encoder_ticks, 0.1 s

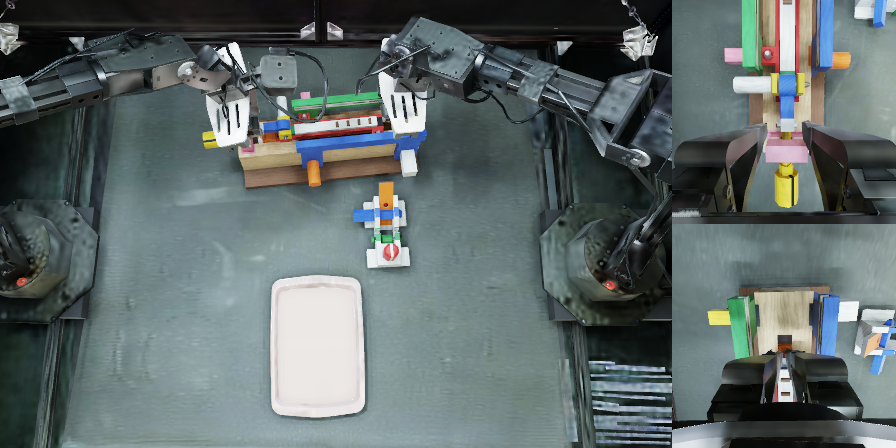R joints -34 15 5 1 69 141, 228 -115 117, 0 0 -100, -100 -10 0, 1. L joints 33 5 18 -10 49 31, 205 100 139, 5 -35 -94, -99 -12 -1, 29. Camera -180 -17 993, 25 -1 -97, 1 -100 1
1660,2215,2107,2059,2835,3651,1,2419,2102,2253,1931,2605,2397,29

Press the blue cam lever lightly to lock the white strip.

1665,2222,2104,2059,2829,3653,1,2416,2122,2257,1925,2589,2399,30
